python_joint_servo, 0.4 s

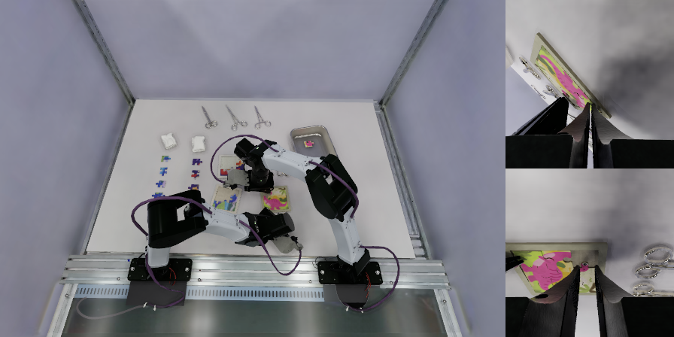R joints 45 121 92 -57 -3 -51, 287 -40 23, -1 7 -100, 99 12 0, 14. L joints -76 109 54 -2 -29 67, 205 -48 14, 58 -33 -74, -50 57 -65, 0. Camera -176 0 942, 52 1 -86, 2 -100 0
right.servo_j([0.783, 2.120, 1.604, -1.002, -0.056, -0.894])
right.gripper.move(0.014)
left.servo_j([-1.331, 1.910, 0.934, -0.031, -0.512, 1.173])
left.gripper.move(0.000)

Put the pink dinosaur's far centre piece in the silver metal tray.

right.servo_j([0.783, 2.148, 1.598, -1.000, -0.049, -0.894])
right.gripper.move(0.015)
left.servo_j([-1.329, 1.916, 0.937, -0.052, -0.488, 1.171])
